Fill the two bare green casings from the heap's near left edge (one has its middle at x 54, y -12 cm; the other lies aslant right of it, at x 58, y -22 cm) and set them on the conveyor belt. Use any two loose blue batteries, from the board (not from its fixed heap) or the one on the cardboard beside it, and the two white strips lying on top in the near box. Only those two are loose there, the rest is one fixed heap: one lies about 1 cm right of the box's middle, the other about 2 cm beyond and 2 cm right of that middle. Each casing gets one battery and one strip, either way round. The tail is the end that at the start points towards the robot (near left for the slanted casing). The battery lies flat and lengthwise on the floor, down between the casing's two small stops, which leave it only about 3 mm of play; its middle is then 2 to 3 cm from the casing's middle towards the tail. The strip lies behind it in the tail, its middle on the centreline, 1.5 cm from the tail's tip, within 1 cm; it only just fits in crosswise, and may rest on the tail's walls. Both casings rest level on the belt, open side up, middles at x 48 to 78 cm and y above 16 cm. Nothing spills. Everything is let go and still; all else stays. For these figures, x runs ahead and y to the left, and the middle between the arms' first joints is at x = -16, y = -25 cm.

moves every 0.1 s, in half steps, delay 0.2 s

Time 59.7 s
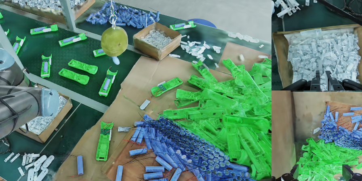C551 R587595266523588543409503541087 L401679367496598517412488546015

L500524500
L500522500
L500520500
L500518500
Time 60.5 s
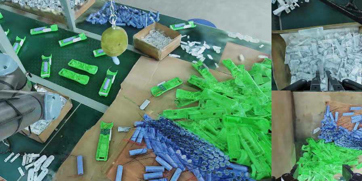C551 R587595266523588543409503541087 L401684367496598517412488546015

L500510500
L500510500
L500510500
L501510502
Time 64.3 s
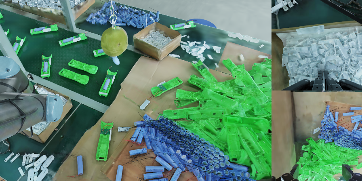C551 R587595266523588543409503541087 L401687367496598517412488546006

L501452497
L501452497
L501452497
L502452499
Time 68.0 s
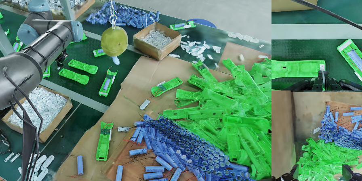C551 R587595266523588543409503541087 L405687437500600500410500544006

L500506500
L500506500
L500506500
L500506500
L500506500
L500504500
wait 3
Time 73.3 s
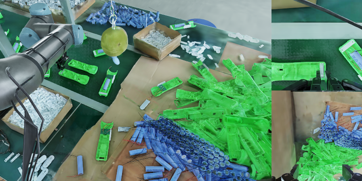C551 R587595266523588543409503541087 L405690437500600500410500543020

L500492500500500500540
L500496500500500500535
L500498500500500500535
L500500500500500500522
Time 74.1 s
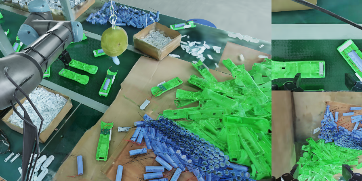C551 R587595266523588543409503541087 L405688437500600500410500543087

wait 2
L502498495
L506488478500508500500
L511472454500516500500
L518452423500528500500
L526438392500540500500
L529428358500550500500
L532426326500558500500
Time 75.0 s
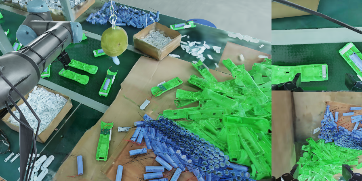C551 R587595266523588543409503541087 L406685432500600500412500548087

L530428301500564500500
L528438282500566500500
L524448271500568500500
L519462271500566500500
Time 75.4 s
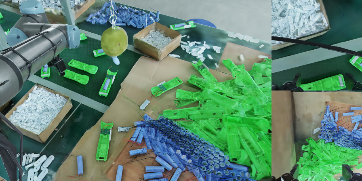C551 R587595266523588543409503541087 L409676413500600500426500567087

L514476280500562500500
L510488301500554500500
L507496330500546500500
L505500372500534500500
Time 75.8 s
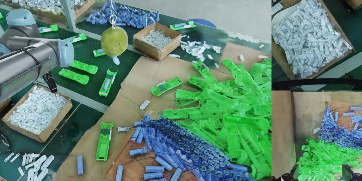C551 R587595266523588543409503541087 L412671386500600500446500584087

L502502417500522500500
L501502452500512500500
L501502476500506500500
L502500488
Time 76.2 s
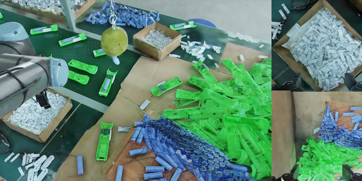C551 R587595266523588543409503541087 L412671370500600500460500592087

L502500495
hold
hold
hold
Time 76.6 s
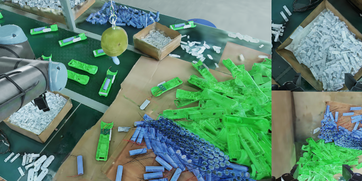C551 R587595266523588543409503541087 L412671368500600500462500592087

L519502488
L563510454500506500500
L621524406500510500500
L672542346500514500500
L646538363500512500500
L657554322500514500500
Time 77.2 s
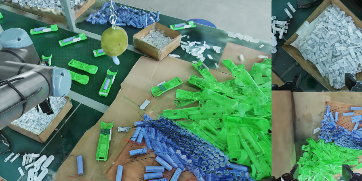C551 R587595266523588543409503541087 L419672363500600500464500593087

L646568294500516500500
L611558330500514500500
L596568315500514500500
L571568327500514500500
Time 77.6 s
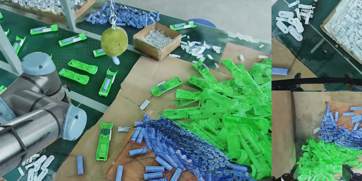C551 R587595266523588543409503541087 L439678342500600500469500595087

L549562354500512500500
L530546396500508500500
L516530435
L508516466
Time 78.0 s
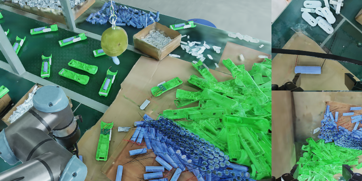C551 R587595266523588543409503541087 L449686322500600500475500597087

L504508483
L501502493
hold
hold
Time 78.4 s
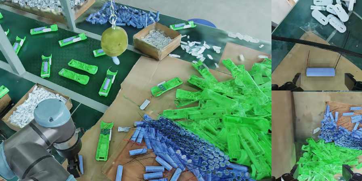C551 R587595266523588543409503541087 L450688316500600500477500597087

hold
L499506498500500500492
L499510498500500500492
L499514498500500500492
L499516498
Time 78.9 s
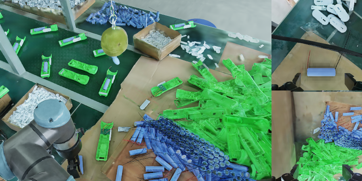C551 R587595266523588543409503541087 L450688316500600500477500597087

L497516499
L498514501
L498514501
L498512501
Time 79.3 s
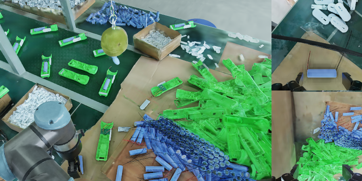C551 R587595266523588543409503541087 L450690315500600500477500597079

L498512501
L499510498
L499510498
L499510498
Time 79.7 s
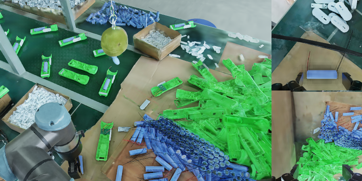C551 R587595266523588543409503541087 L450691315500600500477500597079

L500510500
L500510500
L500510500
L498510501
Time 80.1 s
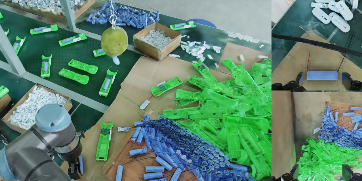C551 R587595266523588543409503541087 L450692315500600500477500597079

L497510499
L497510499
L497508499
L500506500
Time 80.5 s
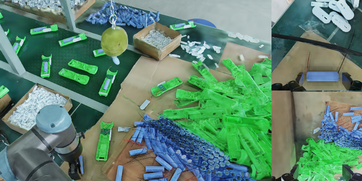C551 R587595266523588543409503541087 L450693315500600500477500597079

hold
hold
hold
hold
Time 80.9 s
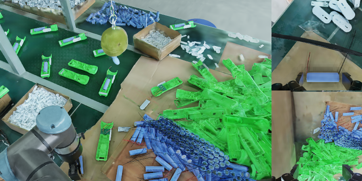C551 R587595266523588543409503541087 L450694315500600500477500597079

hold
L500500500500500500460
L500500500500500500460
L500500500500500500460
hold
L498500501500500500460
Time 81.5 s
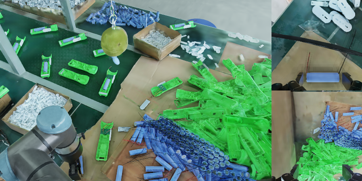C551 R587595266523588543409503541087 L450694315500600500477500597072

L498500501500500500460
L498500501500500500460
hold
hold
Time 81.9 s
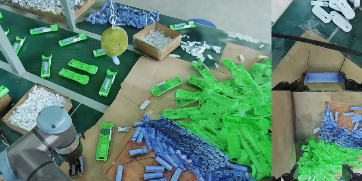C551 R587595266523588543409503541087 L450694315500600500477500597065

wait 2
L500488500
L500476500
L500464500
L501454502
L501454502
L501464502
L501474502
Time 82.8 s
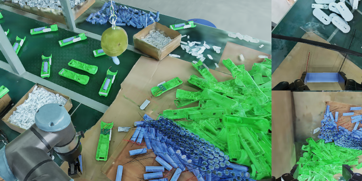C551 R587595266523588543409503541087 L449691315500600500477500597065

L501484502
L501490502
L501494502
L501496502
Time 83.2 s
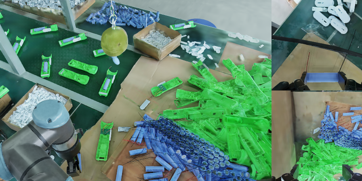C551 R587595266523588543409503541087 L449688315500600500477500597065

hold
hold
L497492514
L489476546500496500490
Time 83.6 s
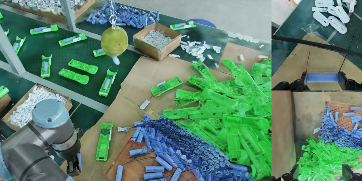C551 R587595266523588543409503541087 L450687315500600500477500597065

L475454595500490500490
L447432648500482500490
L413414697500476500490
L370406728498472501490
L386426684498478501490
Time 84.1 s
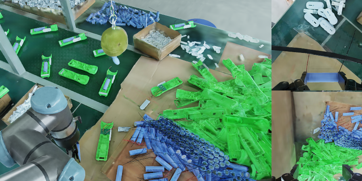C551 R587595266523588543409503541087 L447682325500600500473500596065

L356430684498478501490
L337438670500478500490
L329446656500480500490
L348458624500482500490
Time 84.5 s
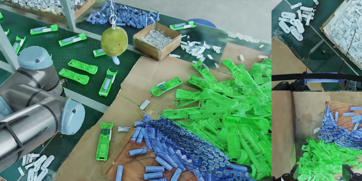C551 R587595266523588543409503541087 L433672349500600500463500593065

L388474584500488500490
L429486549498492501490
L461496525
L481500512
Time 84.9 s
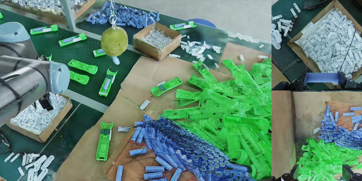C551 R587595266523588543409503541087 L416666365500600500457500590065

L491502504
L496504502
L497504499
L498504501
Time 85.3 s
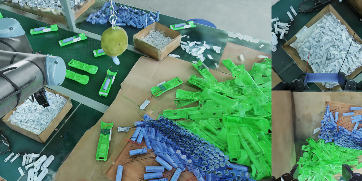C551 R587595266523588543409503541087 L413665367500600500455500589065

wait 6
L500502511500498500490
L502502540500490500490
L506506586502478499490
L510516637502462499490
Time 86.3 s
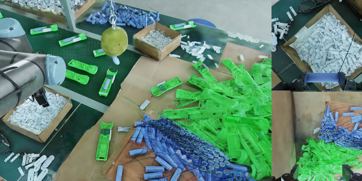C551 R587595266523588543409503541087 L412666368500600499455500589065

L512530684502448499490
L514548720500436500490
L511568740500430500490
L511588745500426500490
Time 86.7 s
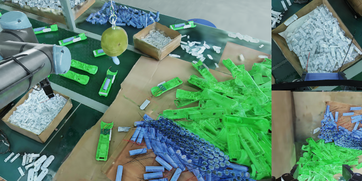C551 R587595266523588543409503541087 L413667382500600500444500583065

L507574688500442500490
L505584673500444500490
L503588653500450500490
L503586637500454500490
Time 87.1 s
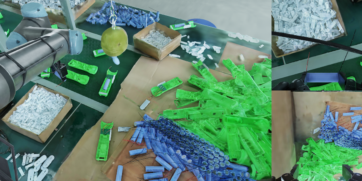C551 R587595266523588543409503541087 L414676410500600500423500564065

L502574608500462500490
L502552573500474500490
L501532543500484500490
L500516522500492500490
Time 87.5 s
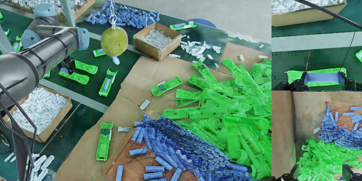C551 R587595266523588543409503541087 L415686426500600500412500548065

L500508511
L500502504
hold
hold
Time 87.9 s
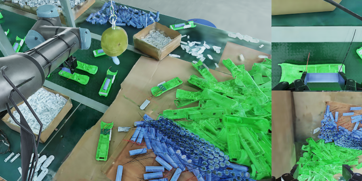C551 R587595266523588543409503541087 L415689430500600500410500544065

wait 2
L502504499
L502508499
L502512499
L500514500
L502516499
L500516500
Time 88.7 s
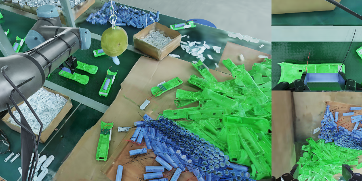C551 R587595266523588543409503541087 L415689430500600500410500543065

L502514499
L502514499
L501512497
L501512497
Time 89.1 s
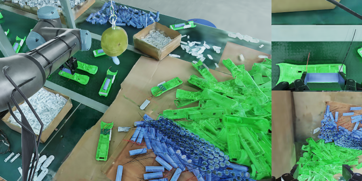C551 R587595266523588543409503541087 L415691431500600500410500543065

L501512497
L502512499
L500512500
L500512500
